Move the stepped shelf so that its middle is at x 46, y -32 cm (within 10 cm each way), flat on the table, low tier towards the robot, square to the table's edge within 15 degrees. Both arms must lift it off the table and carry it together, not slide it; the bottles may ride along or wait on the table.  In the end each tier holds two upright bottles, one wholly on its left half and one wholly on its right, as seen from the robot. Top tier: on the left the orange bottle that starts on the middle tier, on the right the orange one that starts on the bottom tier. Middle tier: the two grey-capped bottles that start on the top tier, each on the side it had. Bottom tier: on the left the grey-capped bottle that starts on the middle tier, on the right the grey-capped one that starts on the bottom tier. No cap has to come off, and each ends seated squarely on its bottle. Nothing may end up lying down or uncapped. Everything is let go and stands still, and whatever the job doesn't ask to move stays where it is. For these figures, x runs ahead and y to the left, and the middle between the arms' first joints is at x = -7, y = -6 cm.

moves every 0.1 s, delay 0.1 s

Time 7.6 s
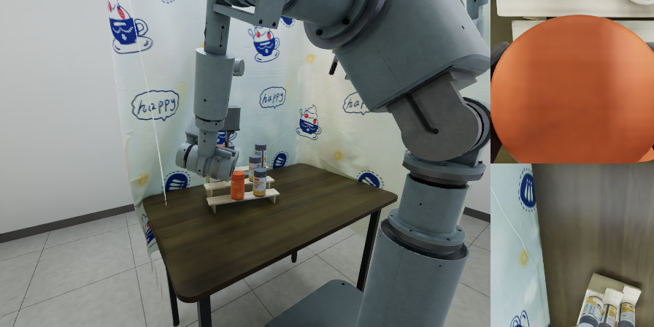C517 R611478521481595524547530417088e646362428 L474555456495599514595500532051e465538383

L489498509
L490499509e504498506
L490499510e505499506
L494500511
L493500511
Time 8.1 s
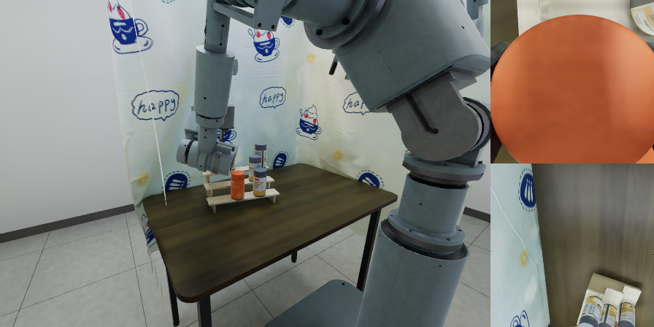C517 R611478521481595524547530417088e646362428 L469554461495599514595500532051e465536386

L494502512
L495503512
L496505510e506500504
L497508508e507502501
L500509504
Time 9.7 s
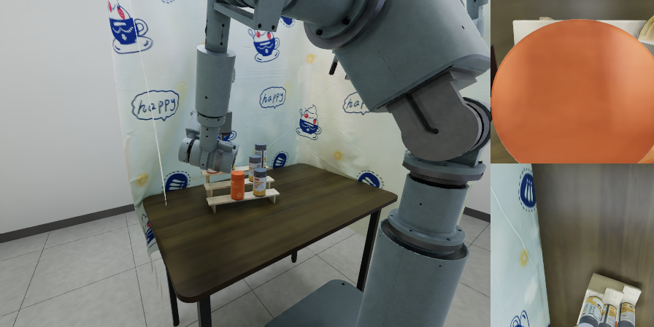C517 R611478521481595524547530417088e646362428 L466559467495599514595501532068e466535388

L500482501e505495511
L500479501e505494513
L501478502
L500478502
L509479504
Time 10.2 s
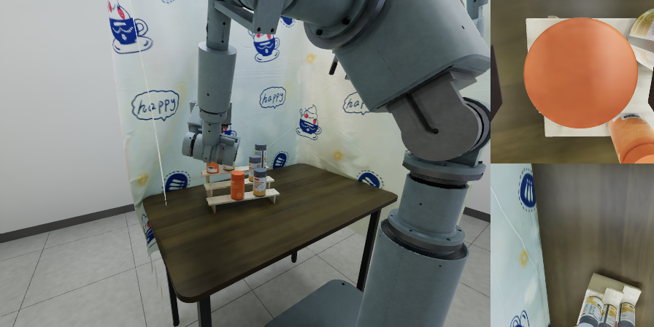C517 R611478521481595524547530417088e646362428 L466549467494599514595501532068e467532394

L518481507
L512490505
L503497502
hold
hold
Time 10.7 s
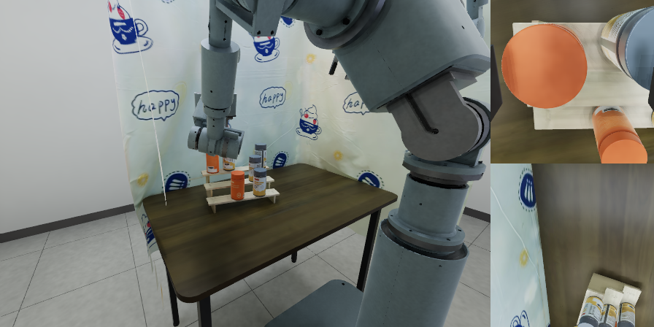C517 R611478521481595524547530417088e646362428 L471543469495599515595500531068e470529399

L514502506e504499503
L540505514e512497510
L545505514e514497511
L522502507e507498505
L504500501
hold
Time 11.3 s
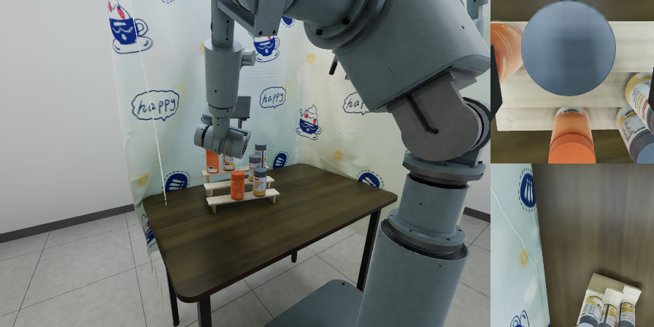C517 R611478521481595524547530417088e646362428 L485545473495599515595500532068e474528401

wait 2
L499505502
L497510504
L496511504500499500500
L496511504
L498512502
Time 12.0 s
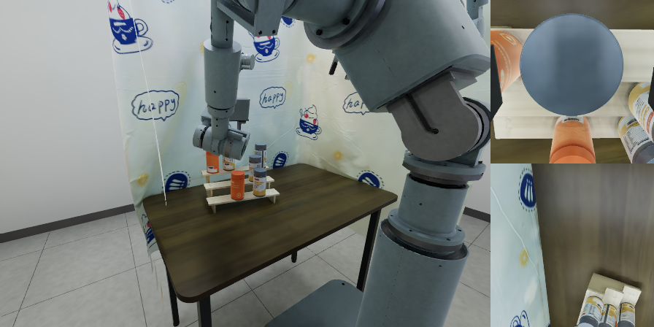C517 R611478521481595524547530417088e646362428 L483549475495599515595500532068e473529400

L499512500
L500507500
L500507500
L500509500
L500508499
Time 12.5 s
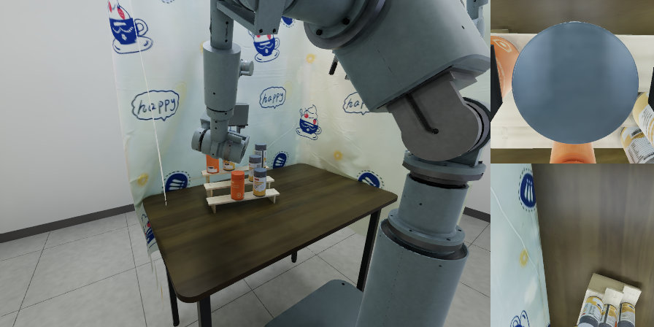C517 R611478521481595524547530417088e646362428 L483554476495599515594500533068e473531398

L500507499
L500507500
L500507500
L500506500
L500505499
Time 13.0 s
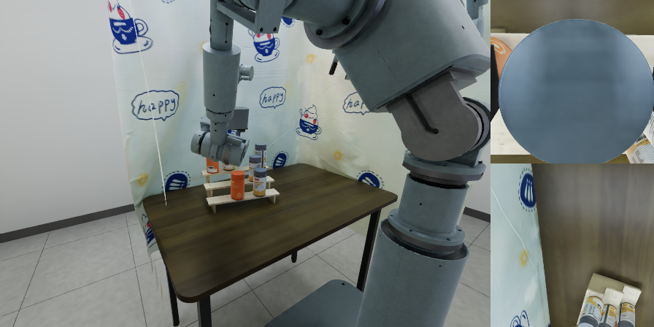C517 R611478521481595524547530417088e646362428 L483557476495599515594500533068e472532396

L500504499
L500502500500500500474
L500501500500500500474
L500501500500500500491
L500500500500500500492
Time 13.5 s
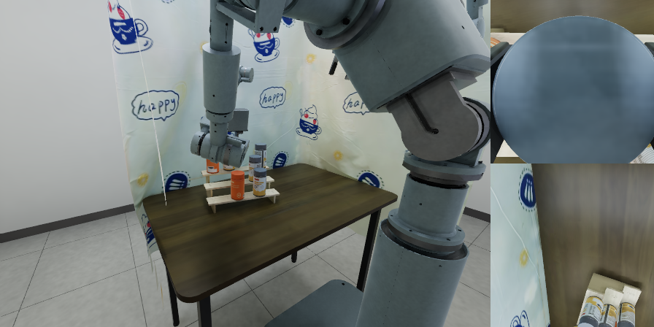C517 R611478521481595524547530417088e646362428 L483559476495599515594500533051e472533396

L500500500500500500492
L500500500500500500492
L500496500
L500492500
L502490499
L504488497e497496504
L502493498e496497502
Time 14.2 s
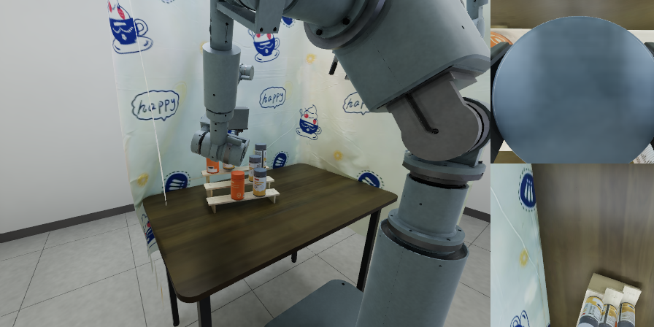C517 R611478521481595524547530417088e646362428 L483556475494599514595501533050e472532396

L500498501
hold
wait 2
L503497495
L505495490
L505496490
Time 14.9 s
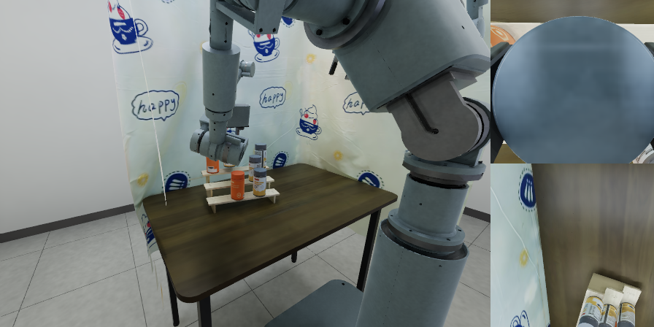C517 R611478521481595524547530417088e646362428 L485554473494599515595501533050e472532396

L505499489
L503501487
L502501487
L501501487
L500502488
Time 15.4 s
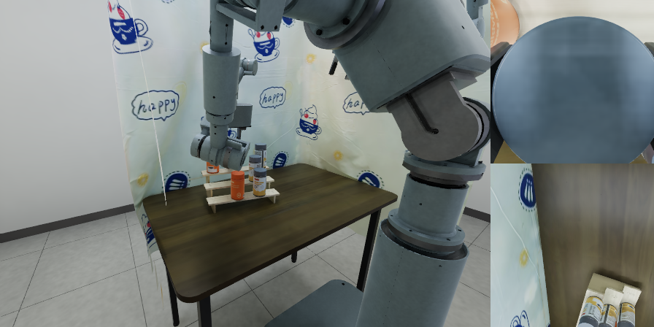C517 R611478521481595524547530417088e646362428 L486553466495599515595500532050e473535393

L497503488
L496503487
L495503488
L495503489
L494504489
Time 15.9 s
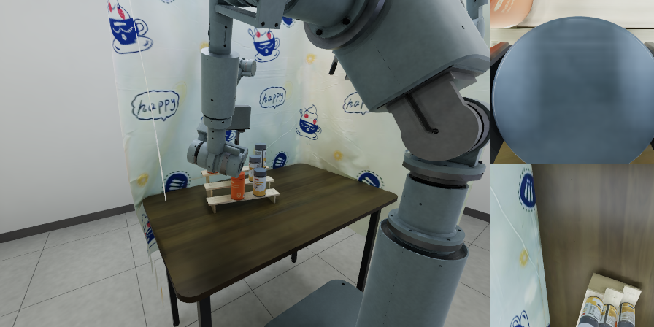C517 R611478521481595524547530417088e646362428 L484555460495599515595500533050e471538388

L494505490
L493507491
L493508492
L494510493
L495511495
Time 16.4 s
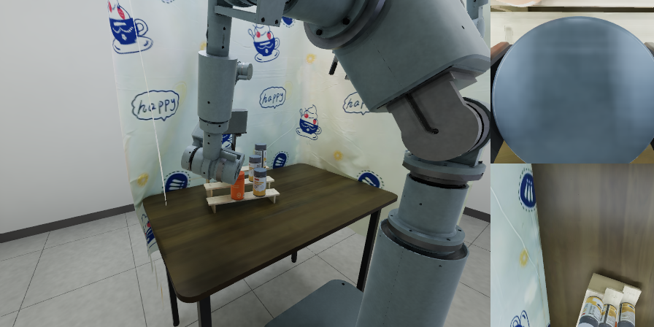C517 R611478521481595524547530417088e646362428 L481559455495599515595500533050e469540382

L495512497
L495512500
L495512502
L496512503
L498511501e505504495
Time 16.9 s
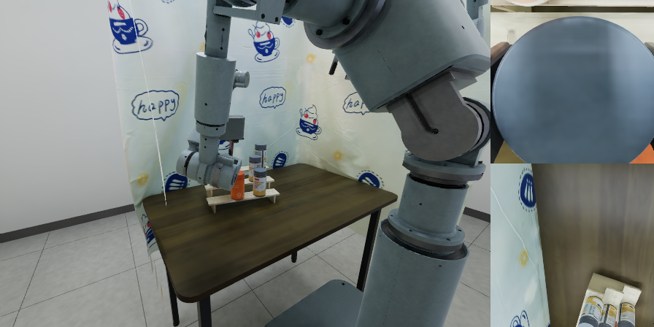C517 R611478521481595524547530417088e646362428 L479564455495599515595500532050e468542378

L500510500e506505495
L501507499
L500505499
L500503500500500500518
L500500500500500500518
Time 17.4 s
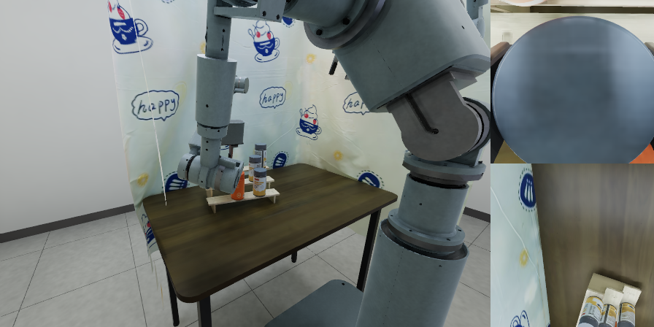C517 R611478521481595524547530417088e646362428 L478568455495599515594500533056e469543375

L500500500500500500506
hold
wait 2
L500494500
L500488500
L499482501
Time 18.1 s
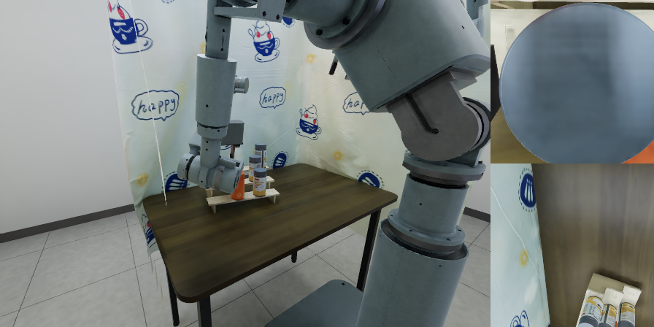C517 R611478521481595524547530417088e646362428 L478567455494599514595501533068e469543377

L500479501
L500478501
L500478501
L509479505
L518481507e516494521
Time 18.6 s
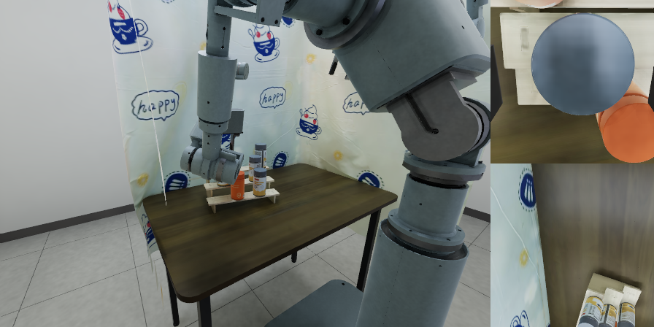C517 R611478521481595524547530417088e646362428 L479555455494599514594501533068e470540383

L512490505e512497512
L504498502
hold
hold
L519502508499500499500e507497509
L562505523497500498500e522490527
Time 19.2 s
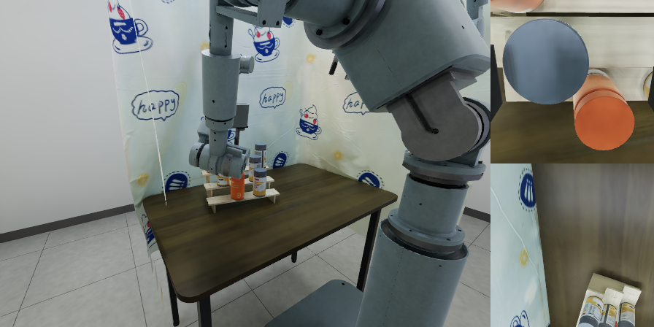C517 R611478521481595524547530417088e646362428 L484553457495599514595500533068e474538389

L590506529496501498500e533483538
L572503520497501500500e528485530
L529500507e513493513
L505498501
hold
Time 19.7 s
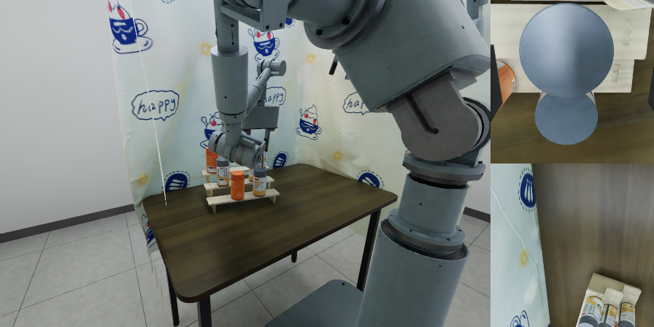C517 R611478521481595524547530417088e646362428 L513555466496599510594500533068e484533400

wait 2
L499505502
L497511503
L496512503501501500500
L496511502
L497512501
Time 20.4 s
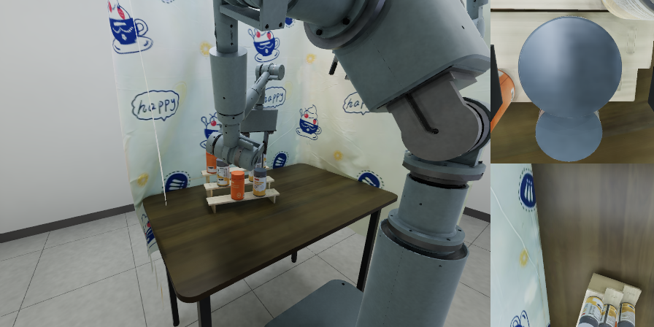C517 R611478521481595524547530417088e646362428 L512559467496599511595500532068e483534398

L499513500
L500513499
L500513499
L500512500
L500512500
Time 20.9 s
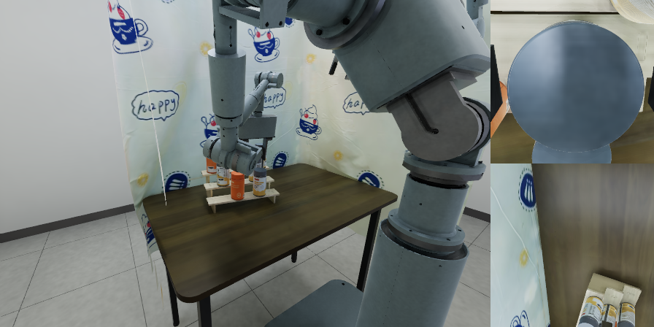C517 R611478521481595524547530417088e646362428 L511566468497599511595500532068e481536395

L500509499
L500506499
L500503500501500501474
L500501500501500501474e505503498
L500500499500500500491e505502499
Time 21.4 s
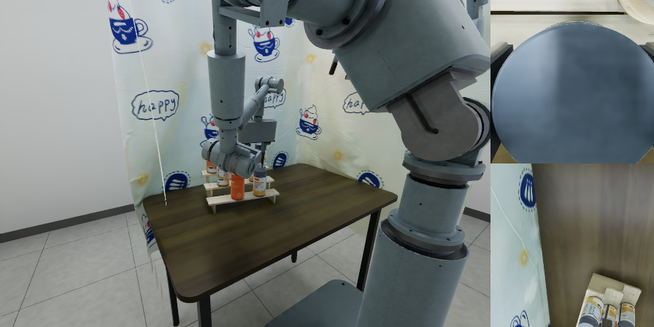C517 R611478521481595524547530417088e646362428 L511569468495599512595501532051e481538393

L501500499499500499492
L501500500500500500492
L500500500500500500492
L500497500
L500492500
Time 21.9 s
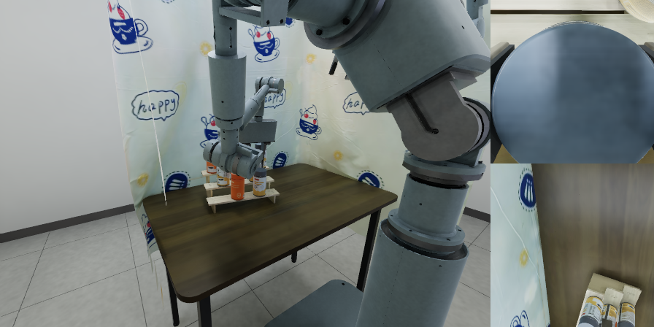C517 R611478521481595524547530417088e646362428 L511569467496599511595500532051e482538393

L494485497
L487478495
L483477494
L482478494
L484478491
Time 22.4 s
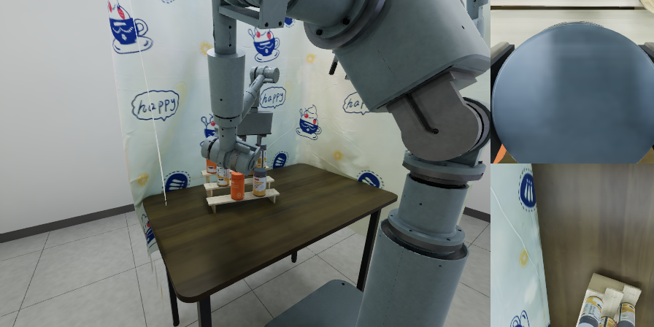C517 R611478521481595524547530417088e646362428 L506559465496599511595500532051e480536395

L485478489
L486479488
L487478486
L489480483
L490482481
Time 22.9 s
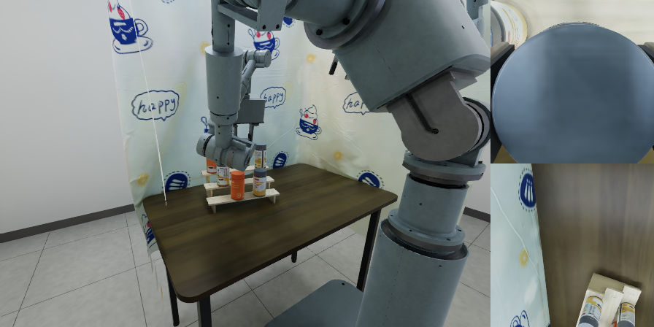C517 R611478521481595524547530417088e646362428 L498548457496599511595501532051e477534396

L494491489
L499498499
hold
hold
L497499495
L495498489
